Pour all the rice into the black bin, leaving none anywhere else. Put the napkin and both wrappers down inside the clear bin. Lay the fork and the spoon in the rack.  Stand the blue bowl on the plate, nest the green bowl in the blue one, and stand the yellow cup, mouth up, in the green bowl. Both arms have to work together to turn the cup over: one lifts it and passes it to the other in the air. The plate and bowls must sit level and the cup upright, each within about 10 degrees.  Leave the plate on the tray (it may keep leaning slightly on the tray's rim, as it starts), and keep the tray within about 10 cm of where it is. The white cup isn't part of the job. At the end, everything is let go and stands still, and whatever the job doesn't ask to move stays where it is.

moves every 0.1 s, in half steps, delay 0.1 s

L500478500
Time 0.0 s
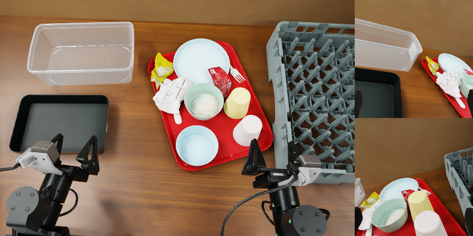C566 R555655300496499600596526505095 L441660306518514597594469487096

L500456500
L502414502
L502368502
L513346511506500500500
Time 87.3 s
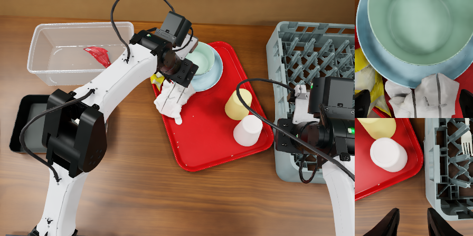C566 R564655303505592539600498492028 L502683362515594532584505446089

L497510448493516518506
L496512462499508512500
L494502476502504506500
L497486486
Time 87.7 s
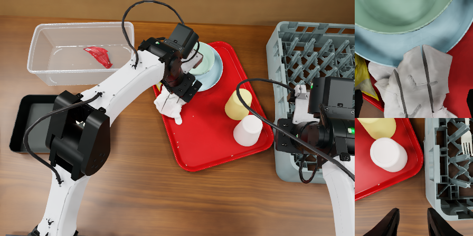C566 R564655303505592539600498492028 L501690355509596526580509440095

L499474492
L500470494
L502472494
L502476494
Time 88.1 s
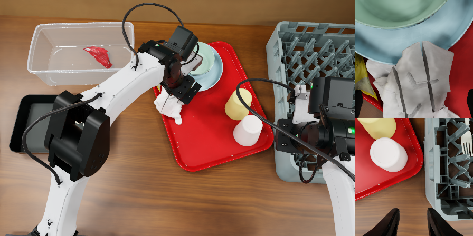C566 R564655303505592539600498492028 L501689355509596527580509440095

L502480494
L500490496
hold
L498504498
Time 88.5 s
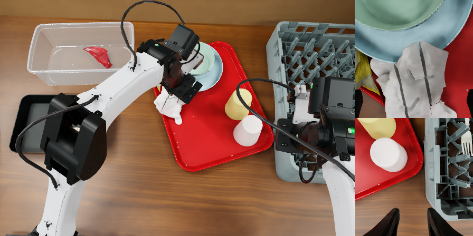C566 R564655303505592539600498492028 L502686354509595529579511440095

L498504498
hold
hold
hold
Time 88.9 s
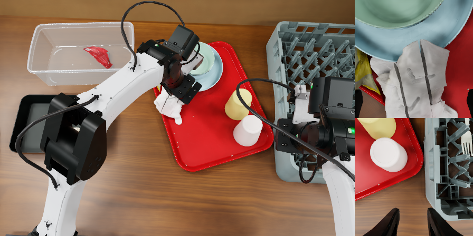C566 R564655303505592539600498492028 L501686354509595529579511440095

hold
L502518504
L504534506
L504550508
L502564506
L502574504494500504500
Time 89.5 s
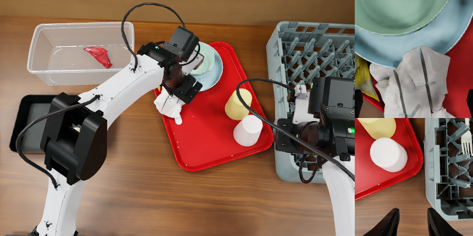C566 R564655303505592539600498492028 L503687356511594533580511441095

L500586502490500505500
L496590500490500507500
L496586498490500507500
L494568496490500507500
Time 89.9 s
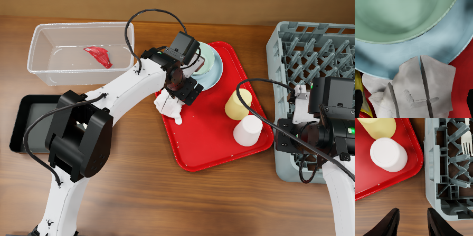C566 R564655303505592539600498492028 L504694357511594533580511441095

L494554496490500505500
L494546496492500504500
L494544496492500504500
L494544496492500504500
L494544496492500504500
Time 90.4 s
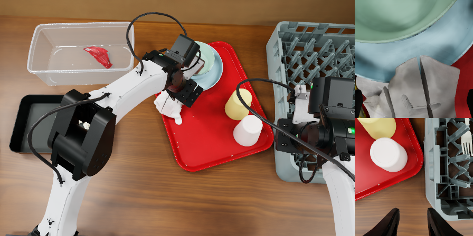C566 R564655303505592539600498492028 L503696357511594532580511441095

L494536496494500504500
L496520498
L498506502
hold
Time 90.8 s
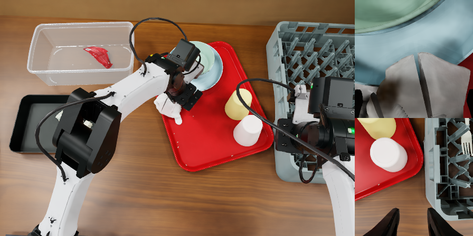C566 R564655303505592539600498492028 L503701356509595529579511440095

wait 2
L500500500500500500495
L500500500500500500495
L500500500500500500490
L500500500500500500490
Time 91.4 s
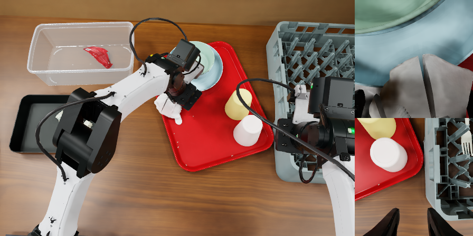C566 R564655303505592539600498492028 L503701356509595529579511440087

L500500500500500500490
L500500500500500500490
L500500500500500500490
L500500500500500500490
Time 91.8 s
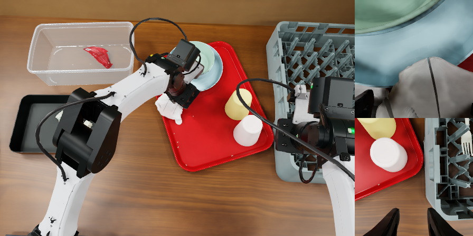C566 R564655303505592539600498492028 L503701356509595529579511440071

L500500500500500500490
L500500500500500500490
L500500500500500500490
L500500500500500500490
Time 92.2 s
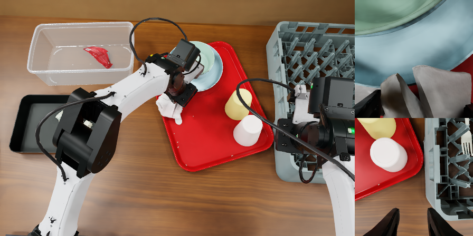C566 R564655303505592539600498492028 L503701356509595529579511440056

L500500500500500500490
L500500500500500500490
L500500500500500500490
L500500500500500500490
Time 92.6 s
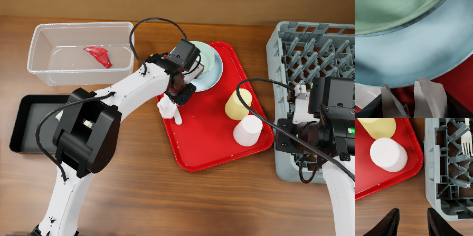C566 R564655303505592539600498492028 L503701356509595529579511440041

L500500500500500500490
L500500500500500500490
L500500500500500500490
L500500500500500500490
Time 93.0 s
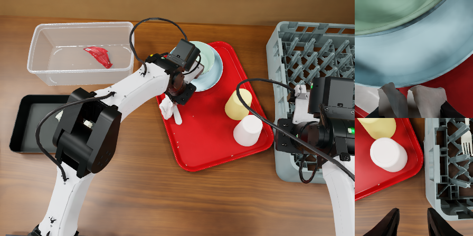C566 R564655303505592539600498492028 L503701356509595529579511440026

L500500500500500500490
L500500500500500500490
L500500500500500500490
L500500500500500500491
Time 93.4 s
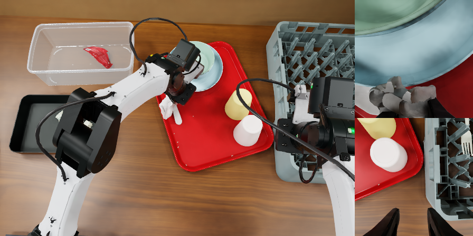C566 R564655303505592539600498492028 L503701356509595529579511440018

L500500500500500500492
L500500500500500500495
L500500500500500500495
L500484498500500500505
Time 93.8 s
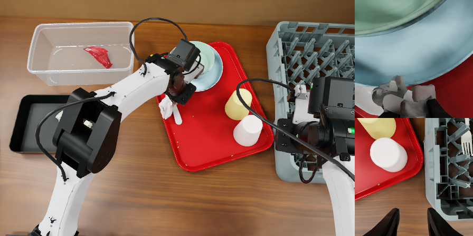C566 R564655303505592539600498492028 L503701356509595529579511440017

L500466498
L500436500
L504404508
L511384517510498493500
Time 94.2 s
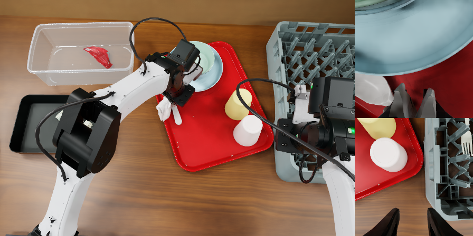C566 R564655303505592539600498492028 L501699354506597524579510439017

L515374523513498491500
L511398519511498491500
L511418519513498491500
L509438513511500491500
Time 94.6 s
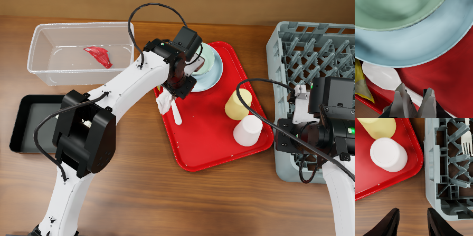C566 R564655303505592539600498492028 L502691356506597525579510439017

L507444510510500493500
L507444510510498493500
L507444510510498493500
L507446510510498493500
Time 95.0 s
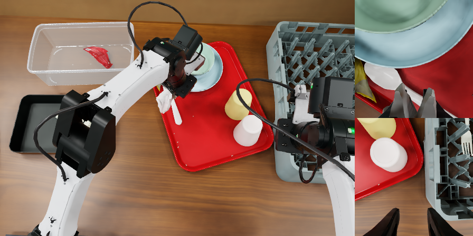C566 R564655303505592539600498492028 L502689356507597525579511440016

L506456508508500494500
L504472506506500496500
L502492502
L500506498
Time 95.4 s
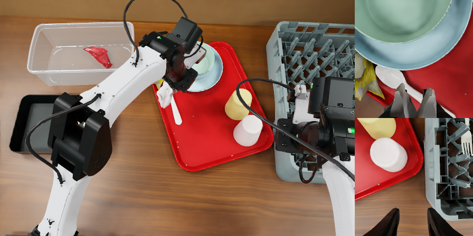C566 R564655303505592539600498492028 L503683357509595529579511440016

L500508498
L500508498
L500506498
L500508498
L500506498
L500506498
L500506498
L500506498
L500484498500500500500
L500462498504500498500
L496416504510500493500
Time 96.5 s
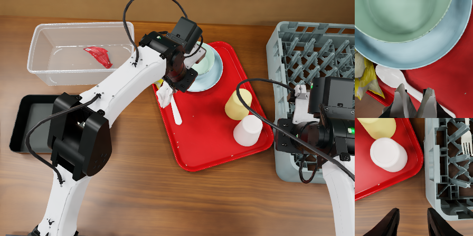C566 R564655303505592539600498492028 L503683356508596528579511440016

L493372510515500489500
L466350528523496487500
L439352542527494484500
L397400553523490488500
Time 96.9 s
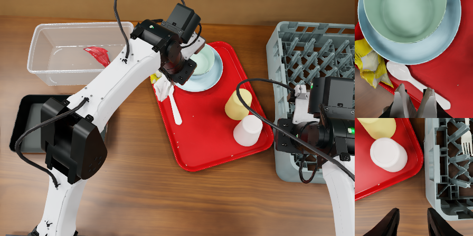C566 R564655303505592539600498492028 L500665359513592536581512442016

L373444558518490495500
L369482554512492497500
L373506546506496500500
L377512544506498500500
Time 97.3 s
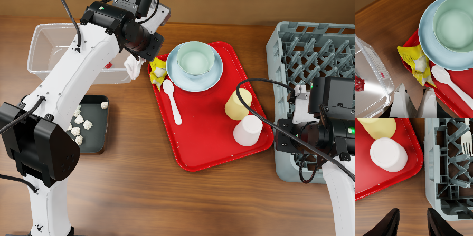C566 R564655303505592539600498492028 L477657370511588547587515453016

L377506546508498497500
L379498546510498497500
L379494544510498495500
L381498544510498495500
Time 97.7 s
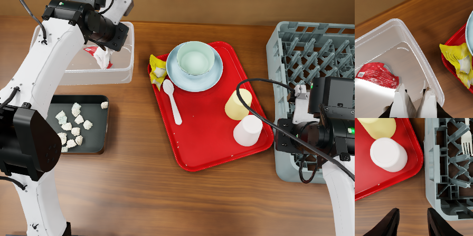C566 R564655303505592539600498492028 L455657379508585553590516460016

L381502548510498495500
L383508554510498495500
L386516563512498495500
L396556561504500496500
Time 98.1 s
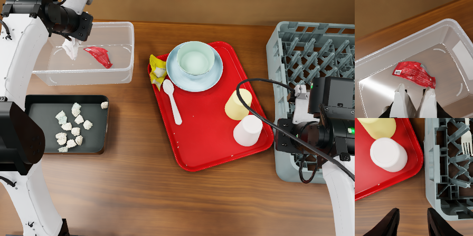C566 R564655303505592539600498492028 L432654387506580560593517468016

L405590552494500494500
L440626536482504495500
L467648524472506494500
L493646510472508494500
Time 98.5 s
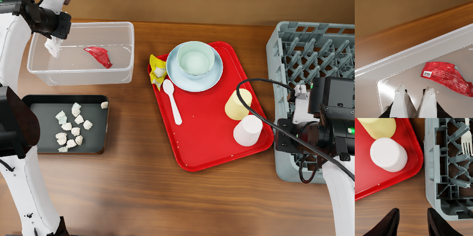C566 R564655303505592539600498492028 L418670393505584554595514470016

L503638508476508494500
L506618504486506495500
L504606504492506497500
L506592500494506496500
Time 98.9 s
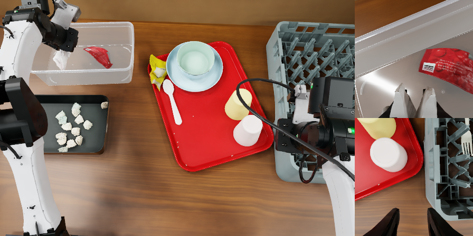C566 R564655303505592539600498492028 L418685395506587549594511468016

L507598488490506497500
L507586486488504497500
L507570484488504495500
L505554488490504497500
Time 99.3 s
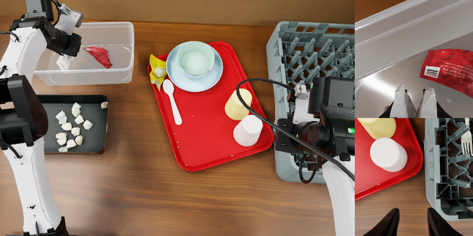C566 R564655303505592539600498492028 L418691395506588548594511468016

L505550490492504497500
L505550490492504497500
L505550488490504497500
L505544490492504497500
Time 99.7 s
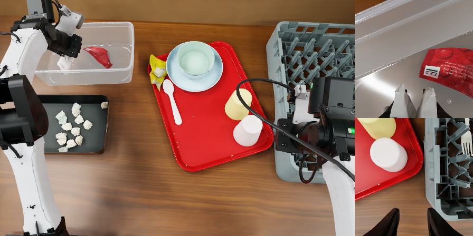C566 R564655303505592539600498492028 L419694395507588547594510467016

L505530492494504496500
L504512496
hold
L498496500
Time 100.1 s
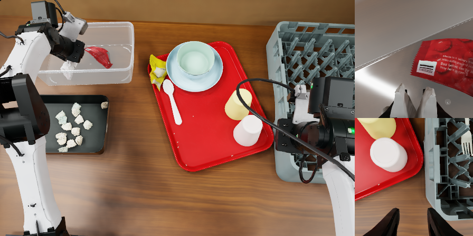C566 R564655303505592539600498492028 L420698394509589544594507465016

L498496500
L496496500
L496496500
L496496500
L496496500
L498496502
L498496502
L500496502
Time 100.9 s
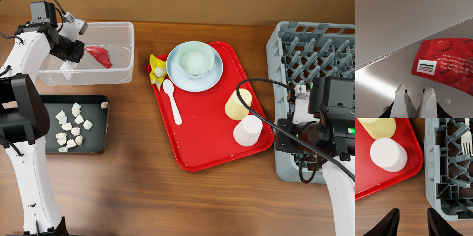C566 R564655303505592539600498492028 L419698393509589544594507465016

L498494504
L500496504
L500494504502500502525
L498494504502500502525
L498496504502500502513
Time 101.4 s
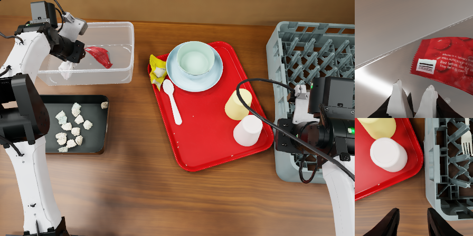C566 R564655303505592539600498492028 L419698393509590544594507465040

L500494504
L500496504
L498496504
L498474500
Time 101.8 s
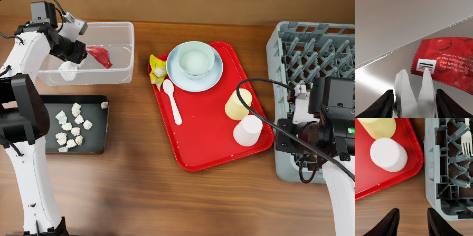C566 R564655303505592539600498492028 L419698393509589544594507465040

L498452498504500502500
L498416494506498502500
L496380492508498501500
L494346498516498503500
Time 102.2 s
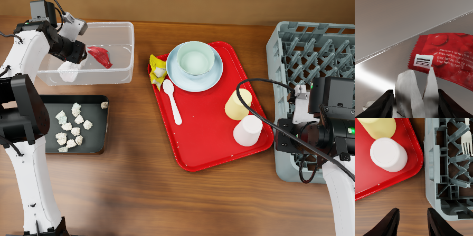C566 R564655303505592539600498492028 L420696391510591539593505465040

L492322506522498503500
L492346504520498503500
L492382501516498503500
L494428496510500501500
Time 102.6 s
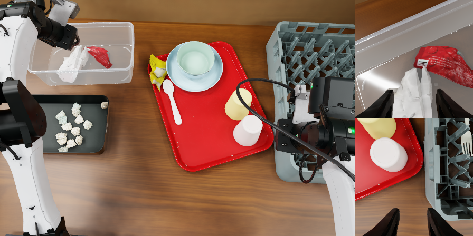C566 R564655303505592539600498492028 L419676392509588547593509465040

L496454494506500502500
L496460496506498502500
L496462496
L496462496
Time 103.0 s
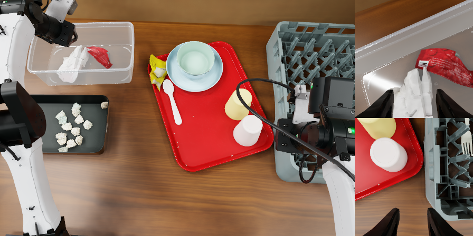C566 R564655303505592539600498492028 L419675392509588547593509465040

L496462496
L496462496
L496468496
L496482498
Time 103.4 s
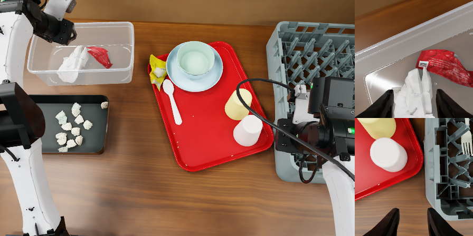C566 R564655303505592539600498492028 L419670392509587549593510466040

hold
L500512498
L500514498
L500514498
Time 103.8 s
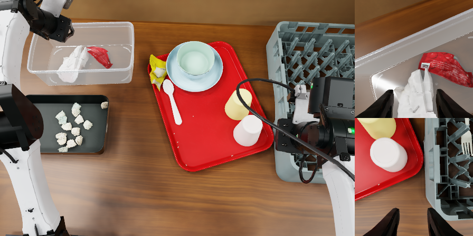C566 R564655303505592539600498492028 L418669392508586550593511466040

L502514498
L502514498
L502514498
L502514498
L502512498
L502512498
L502510500
L500510500
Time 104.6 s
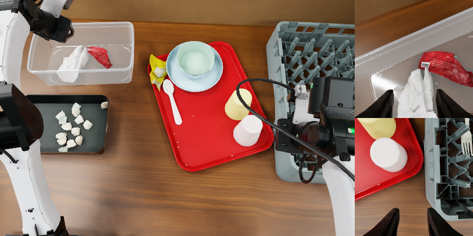C566 R564655303505592539600498492028 L418669391508587549594511466040

L500508500
L500508500
L500508500
L500506500
L500506500
L500506500
L500506500
L500504500
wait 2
R483508511498498500500
R463514524496494500500
R433528546494490500500
R412534564492488501500
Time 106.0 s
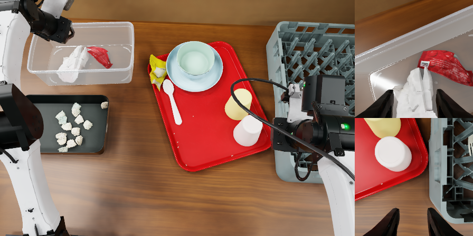C566 R559658306502593536600499498028 L418670391508587549594511466040

R401536574492488499500
R399534579494490498500
R397534581494490498500
R395536581494490498500
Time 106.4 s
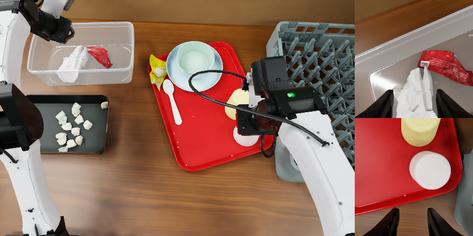C566 R541666318499596529600499510028 L418670391508587549594510466040

R393536581496490498500
R391538581494490498500
R391538581494488498500
R391540579494486498500
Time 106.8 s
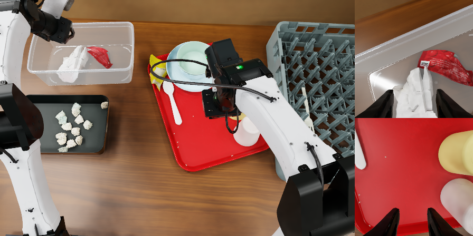C566 R523673332497597524598499519028 L418670391508587549594510466040

R390546573492484499500
R388550573490484499500
R396554565490484499500
R402558560492484501500
